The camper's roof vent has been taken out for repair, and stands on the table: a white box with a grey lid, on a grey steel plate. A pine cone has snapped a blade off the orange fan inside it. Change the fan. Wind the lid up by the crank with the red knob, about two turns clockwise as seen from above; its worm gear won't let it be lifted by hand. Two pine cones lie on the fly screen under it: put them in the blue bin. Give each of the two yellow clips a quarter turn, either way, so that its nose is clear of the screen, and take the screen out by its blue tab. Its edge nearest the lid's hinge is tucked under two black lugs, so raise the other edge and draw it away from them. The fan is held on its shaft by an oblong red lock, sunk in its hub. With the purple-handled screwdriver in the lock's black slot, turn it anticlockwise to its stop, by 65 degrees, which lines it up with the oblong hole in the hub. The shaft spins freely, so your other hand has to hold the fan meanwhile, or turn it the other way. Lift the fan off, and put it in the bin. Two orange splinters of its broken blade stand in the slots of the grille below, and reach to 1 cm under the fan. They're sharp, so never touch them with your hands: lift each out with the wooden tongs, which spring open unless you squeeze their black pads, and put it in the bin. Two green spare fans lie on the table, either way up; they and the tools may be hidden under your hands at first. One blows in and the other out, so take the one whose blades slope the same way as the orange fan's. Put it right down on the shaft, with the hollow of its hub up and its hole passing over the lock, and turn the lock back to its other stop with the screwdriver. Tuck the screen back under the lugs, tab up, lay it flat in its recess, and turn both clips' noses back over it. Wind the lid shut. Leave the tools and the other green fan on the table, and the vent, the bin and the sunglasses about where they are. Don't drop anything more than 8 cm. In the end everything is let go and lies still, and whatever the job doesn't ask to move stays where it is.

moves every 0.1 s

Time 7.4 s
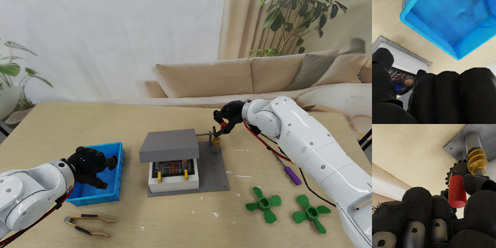C547 R527644379458590493517500401018e581598274 L430637327526596497511500599044e370573228

R511501479
R506501478
R499501479
R495501480
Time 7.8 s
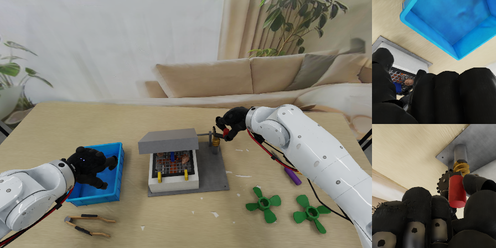C547 R527644371458591493516500401018e586599267 L430637327526596497511500599044e370573228

R489501483
R485501486
R481501491
R477501495
